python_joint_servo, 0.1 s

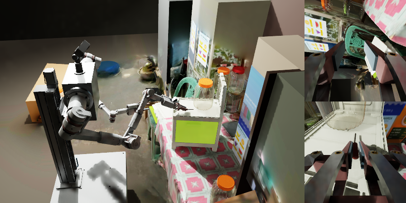R joints 147 -106 -130 -74 -11 80 40, 732 47 344, 87 6 -49, 7 -100 -1, 11. L joints -66 -76 141 -108 93 78 -18, 491 358 158, 89 43 -16, -5 -26 -97, 38. Torso joints 536. Base. Head -11 43. Camera 357 -1480 1467, 8 82 -56, 100 -9 0
right.servo_j([2.574, -1.847, -2.261, -1.300, -0.197, 1.401, 0.700])
right.gripper.move(0.011)
left.servo_j([-1.150, -1.323, 2.463, -1.880, 1.617, 1.361, -0.323])
left.gripper.move(0.038)
torso.move(0.536)
base.move(0.000, 0.000, 0.000)
head.move(-0.193, 0.749)

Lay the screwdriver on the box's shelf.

right.servo_j([2.583, -1.838, -2.277, -1.299, -0.187, 1.403, 0.711])
right.gripper.move(0.003)
left.gripper.move(0.037)
